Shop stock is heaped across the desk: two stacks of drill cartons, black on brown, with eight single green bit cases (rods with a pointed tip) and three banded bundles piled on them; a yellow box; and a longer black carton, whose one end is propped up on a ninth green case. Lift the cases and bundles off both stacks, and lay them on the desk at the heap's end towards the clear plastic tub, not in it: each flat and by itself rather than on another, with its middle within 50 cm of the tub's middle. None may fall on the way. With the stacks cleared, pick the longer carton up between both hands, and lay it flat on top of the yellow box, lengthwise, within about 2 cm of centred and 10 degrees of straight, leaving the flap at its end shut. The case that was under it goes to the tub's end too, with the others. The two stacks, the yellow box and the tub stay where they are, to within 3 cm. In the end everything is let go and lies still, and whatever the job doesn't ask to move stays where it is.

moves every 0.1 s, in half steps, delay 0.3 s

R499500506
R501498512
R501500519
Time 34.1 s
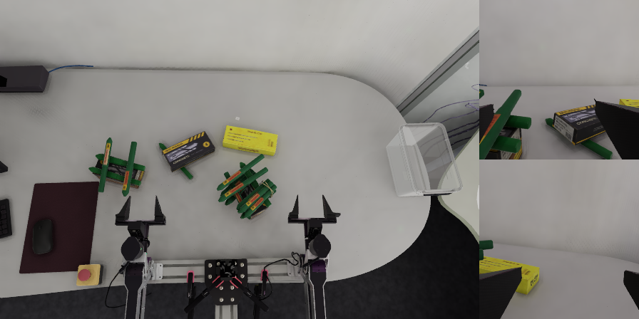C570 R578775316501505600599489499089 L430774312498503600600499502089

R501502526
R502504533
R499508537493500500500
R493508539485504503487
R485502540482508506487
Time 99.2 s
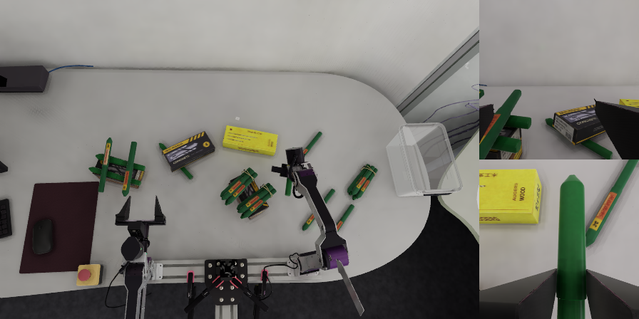C570 R568795347509591540598500478024 L430774312498503600600499502089

R562542529500534500490
R560544529500534500490
R560546529500534500490
R536532516499520498490
R524536510499512498490
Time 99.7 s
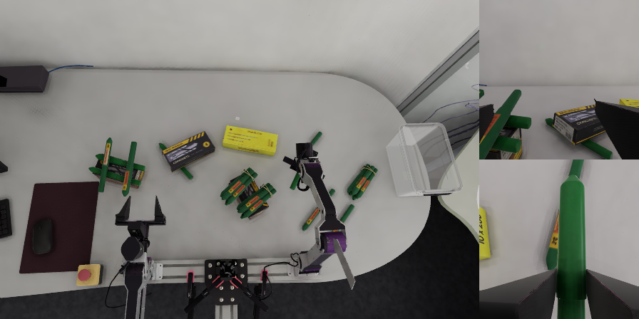C570 R582804353520592535587500450024 L430774312498503600600499502089

R519538509500510500490
R519544509500510500490
R516532501499508498490
R509528499
R504524499
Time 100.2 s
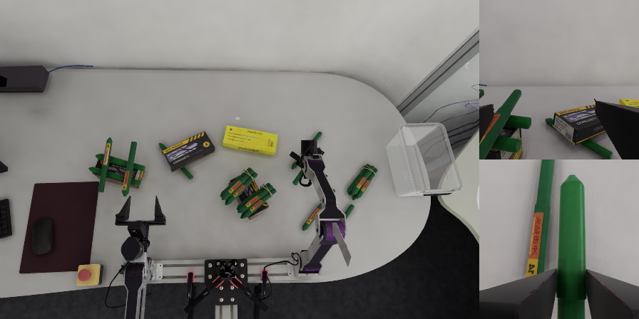C570 R588812357524591533580501440024 L430774312498503600600499502089

R504524499
R503522498
R503514498
R504512499
R504514499
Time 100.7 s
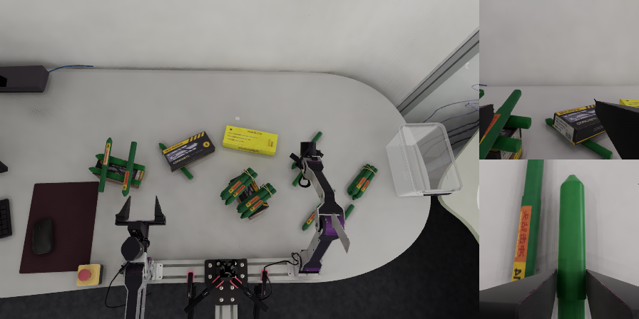C570 R589818357525591532579500439024 L430774312498503600600499502089

R504518499
R503518498
R503512498
R503506498
R503504498
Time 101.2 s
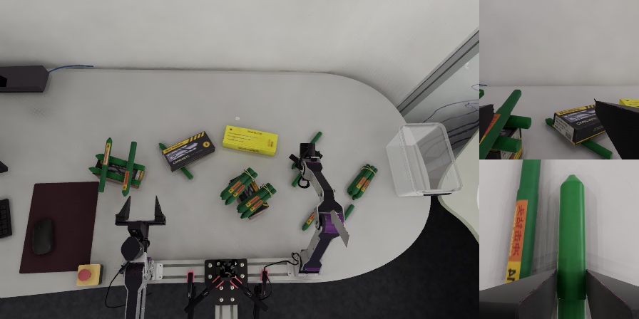C570 R589821357525591532579500439024 L430774312498503600600499502089

R503502498
hold
R503502498
R502502499
R503504498
R503502498
R502502499
hold
R503504498
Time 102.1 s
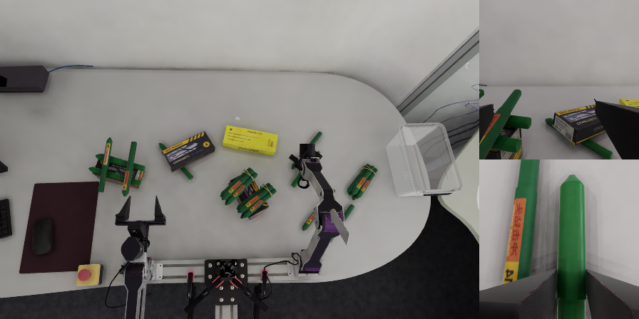C570 R589821357525591532579500439024 L430774312498503600600499502089

R502504496
R502502499498502501514
R502502499498502501513
R502502499500500500511
R502504496
R500502497
R500504497
R499484496
